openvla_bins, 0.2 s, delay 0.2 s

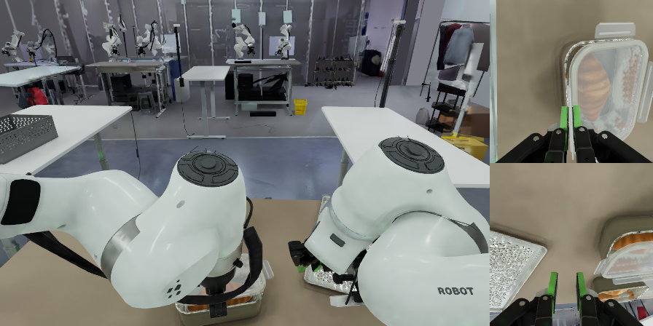R 130 209 579, -19 65 74, -98 -5 -21, 26. L -56 256 542, -5 74 67, -18 -67 72, 4. Camera 573, -1 -90 -44

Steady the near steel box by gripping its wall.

128 128 128 128 128 128 78 128 132 129 126 128 127 0
